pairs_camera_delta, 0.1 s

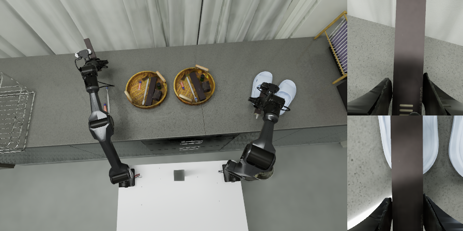R 455 -57 986, 17 -2 99, 92 37 -15, 28. L -443 -300 1063, -23 -46 86, 94 -33 7, 27. Camera 1017, -3 -33 -94

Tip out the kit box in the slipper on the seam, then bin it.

R: position x=-19 y=-28 z=+15 rotation rx=+0.9 ry=-0.4 rz=-4.0 grip=-3 | L: rotation rx=+0.1 ry=-0.1 rz=+0.0 grip=-2
